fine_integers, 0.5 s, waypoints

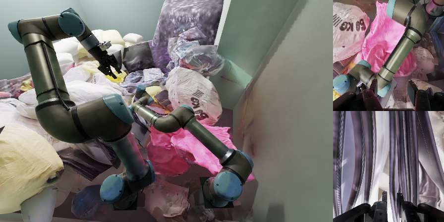R 726 343 24, -7 40 -91, -36 84 40, 18. L 541 292 588, -9 -40 -91, -98 21 0, 53. Camera -98 -1 1016, 63 1 -77, -2 -100 -3
72591,34332,2412,-5885,30053,6532,1758,54108,29193,58773,17463,-21681,3732,5253

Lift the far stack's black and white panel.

72631,34596,1895,-5909,30040,6557,1709,54117,29202,58758,17462,-21673,3730,5285
